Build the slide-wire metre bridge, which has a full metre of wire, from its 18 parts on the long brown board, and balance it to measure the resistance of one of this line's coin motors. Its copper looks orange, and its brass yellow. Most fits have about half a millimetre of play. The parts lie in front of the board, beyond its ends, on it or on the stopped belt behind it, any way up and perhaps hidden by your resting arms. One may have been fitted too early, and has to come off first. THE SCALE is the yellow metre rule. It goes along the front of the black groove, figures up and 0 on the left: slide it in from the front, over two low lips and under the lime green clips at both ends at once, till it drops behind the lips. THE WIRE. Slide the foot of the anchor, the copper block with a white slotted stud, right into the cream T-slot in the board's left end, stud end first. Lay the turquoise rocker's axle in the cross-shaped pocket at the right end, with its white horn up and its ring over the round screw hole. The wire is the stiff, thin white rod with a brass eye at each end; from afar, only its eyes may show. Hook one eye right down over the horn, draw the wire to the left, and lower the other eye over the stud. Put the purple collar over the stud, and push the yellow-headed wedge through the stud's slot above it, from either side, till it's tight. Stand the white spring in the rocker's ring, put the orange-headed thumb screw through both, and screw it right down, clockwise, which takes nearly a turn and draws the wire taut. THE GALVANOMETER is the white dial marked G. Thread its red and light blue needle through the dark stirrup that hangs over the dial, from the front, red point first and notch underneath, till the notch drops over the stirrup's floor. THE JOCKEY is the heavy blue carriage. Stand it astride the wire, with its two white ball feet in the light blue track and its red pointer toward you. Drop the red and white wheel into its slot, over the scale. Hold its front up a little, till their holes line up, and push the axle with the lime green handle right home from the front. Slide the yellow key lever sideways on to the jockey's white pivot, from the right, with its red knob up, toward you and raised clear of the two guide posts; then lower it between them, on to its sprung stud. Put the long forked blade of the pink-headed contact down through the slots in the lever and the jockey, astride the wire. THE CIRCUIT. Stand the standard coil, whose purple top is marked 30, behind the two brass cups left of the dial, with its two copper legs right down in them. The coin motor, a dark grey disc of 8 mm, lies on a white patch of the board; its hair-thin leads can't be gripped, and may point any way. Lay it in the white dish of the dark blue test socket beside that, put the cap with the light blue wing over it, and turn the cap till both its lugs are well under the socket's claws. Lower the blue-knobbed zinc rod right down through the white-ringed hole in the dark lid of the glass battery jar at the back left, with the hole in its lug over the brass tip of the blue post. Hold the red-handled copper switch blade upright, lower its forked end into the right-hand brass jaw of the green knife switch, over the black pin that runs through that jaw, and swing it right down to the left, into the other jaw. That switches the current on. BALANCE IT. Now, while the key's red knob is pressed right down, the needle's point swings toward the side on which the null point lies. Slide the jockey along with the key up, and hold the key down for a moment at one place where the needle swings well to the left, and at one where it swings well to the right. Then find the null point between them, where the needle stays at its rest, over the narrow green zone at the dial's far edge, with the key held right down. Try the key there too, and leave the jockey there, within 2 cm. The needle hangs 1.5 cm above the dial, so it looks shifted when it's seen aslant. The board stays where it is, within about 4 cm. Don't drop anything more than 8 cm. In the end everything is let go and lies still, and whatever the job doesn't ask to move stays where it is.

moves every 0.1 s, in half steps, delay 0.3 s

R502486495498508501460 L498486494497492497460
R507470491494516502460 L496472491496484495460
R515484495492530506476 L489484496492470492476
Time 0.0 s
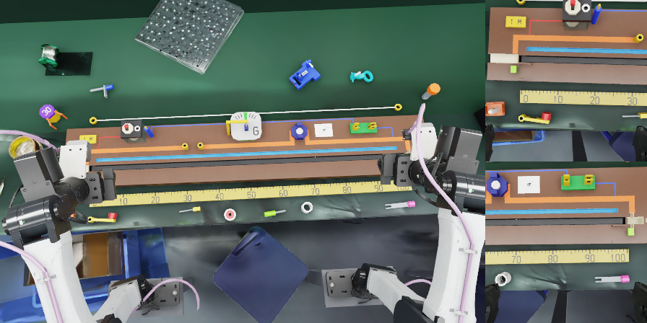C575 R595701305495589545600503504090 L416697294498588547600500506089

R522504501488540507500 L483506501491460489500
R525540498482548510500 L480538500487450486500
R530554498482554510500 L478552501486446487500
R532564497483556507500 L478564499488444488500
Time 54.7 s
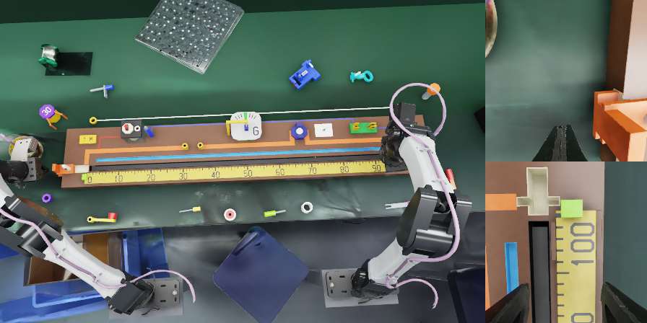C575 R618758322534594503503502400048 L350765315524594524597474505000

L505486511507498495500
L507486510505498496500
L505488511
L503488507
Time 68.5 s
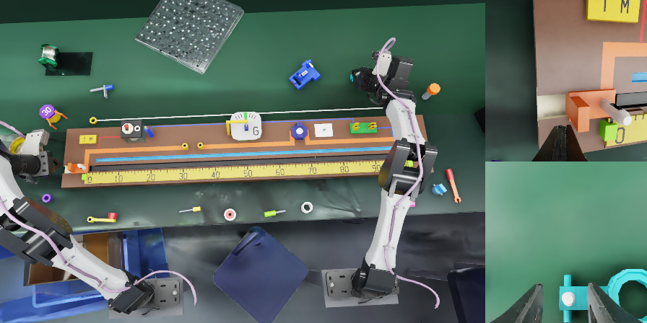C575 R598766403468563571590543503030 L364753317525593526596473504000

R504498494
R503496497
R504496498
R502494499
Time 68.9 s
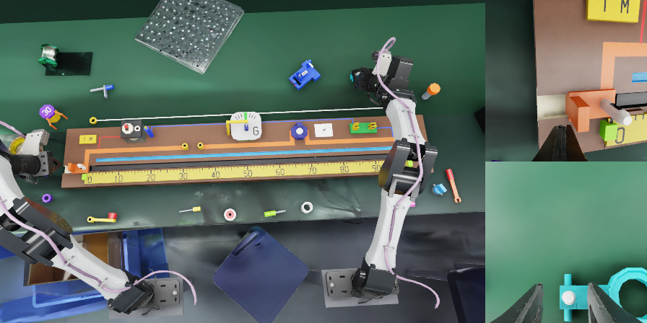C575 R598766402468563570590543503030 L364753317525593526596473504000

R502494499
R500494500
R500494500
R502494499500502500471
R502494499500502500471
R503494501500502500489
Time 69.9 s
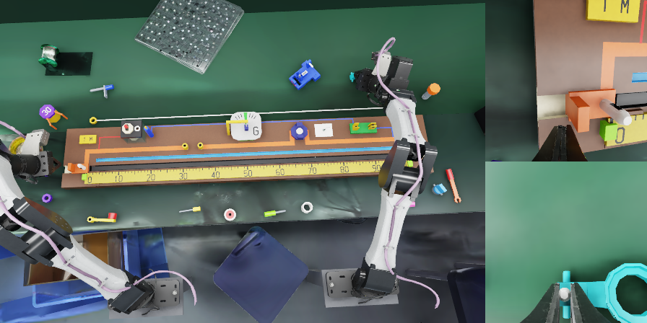C575 R598767402468564570590543502007 L364753317525593526596473504000

R500434500
R500436500
R502438506
R501450508509500501494
R499464509509500501494
R499470507506500499494
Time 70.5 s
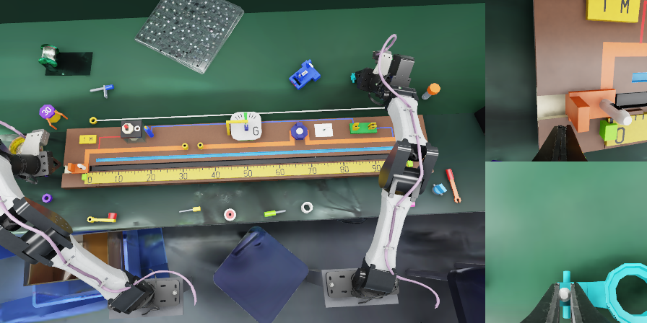C575 R598764401469566568590543500007 L364753317525593526596473504000

R499472507506498499494
R501472506506500499494
R501476506506500499494
R499482507
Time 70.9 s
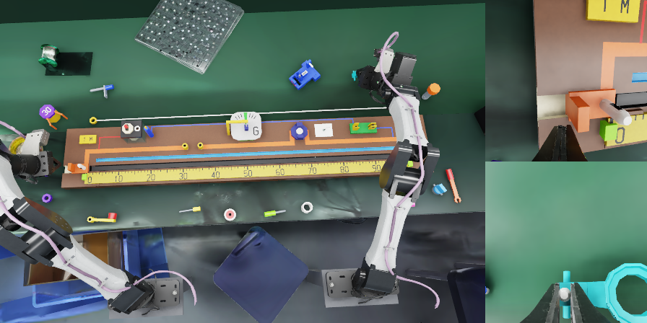C575 R598762401469566568590543500007 L364753317525593526596473504000

R500490504
R500500504
R499502503
R499502503
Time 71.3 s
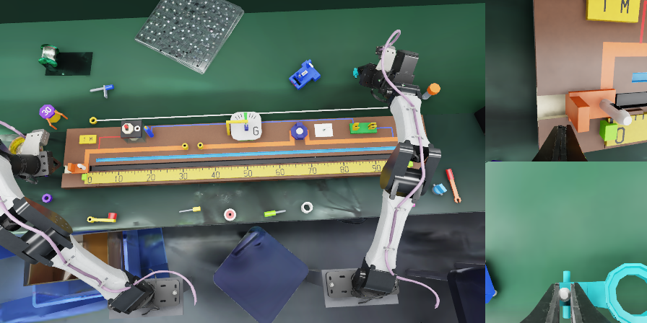C575 R598759401469565570591542501007 L364753317525593526596473504000

R501504502
R501504502
R500504500
R500504500
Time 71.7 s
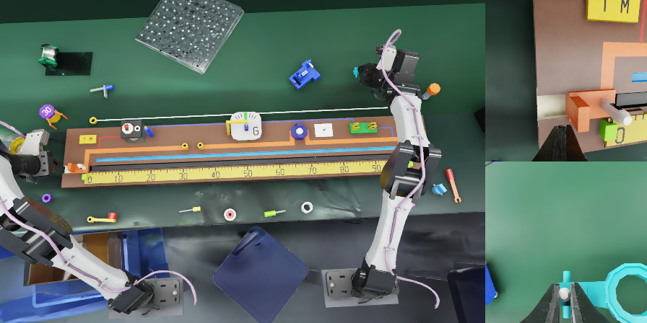C575 R598758402469564570591542501007 L364753317525593526596473504000

R500506500
R500504500
R498504501
R516484476498500494494
R531462450497500488494
R542458425495500485494
R552450419498500479494
R558458423499500478494
R555484420498500479494
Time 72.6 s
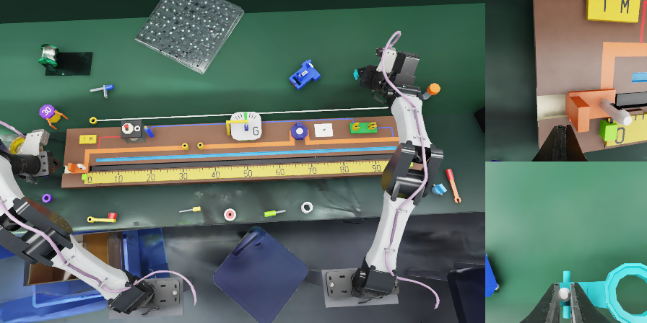C575 R598757398469566569591541501007 L364753317525593526596473504000

R549506416493498479494
R544514411491498480494
R533510436495498483494
R535504435497496484494
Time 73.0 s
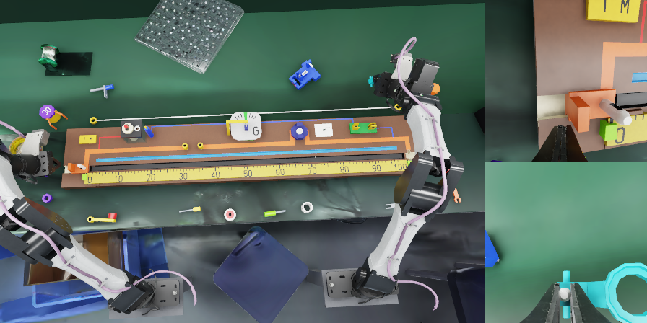C575 R607749386475568569594534500007 L364753317525593526596473504000

R537502430497496484494
R541508413495496483494
R533508431494498487494
R534506433495496485494
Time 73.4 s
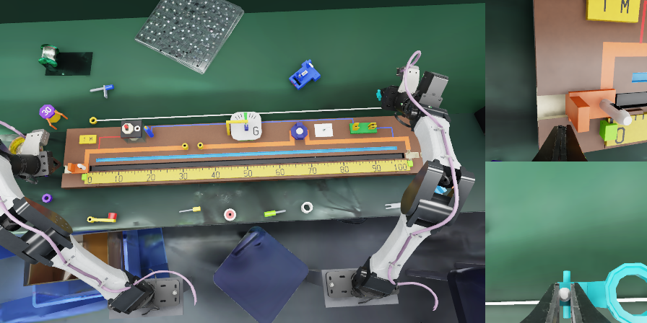C575 R611750377479571567596528500007 L364753317525593526596473504000

R534510428494496485494
R537516410491496484494
R534514427493498488494
R532512427493496488494
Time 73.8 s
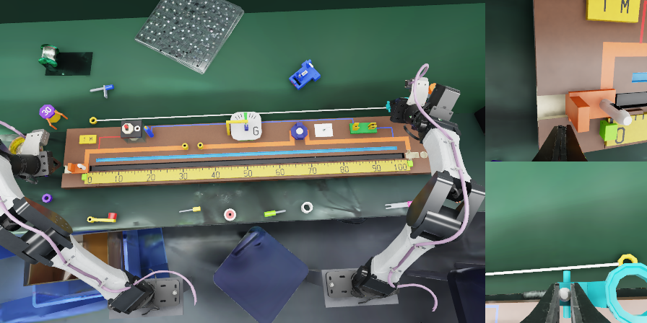C575 R617749367483573567597523500007 L364753317525593526596473504000

R530516424491494489494
R532522408488494488494
R526520424490494491494
R523522422488494492494
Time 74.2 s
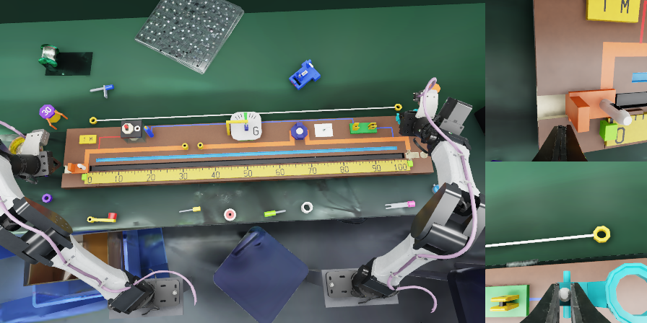C575 R624748355488575565599516500007 L364753317525593526596473504000

R519526422486492493494
R516532415485492496494
R514530422486494497494
R505534435488492498494
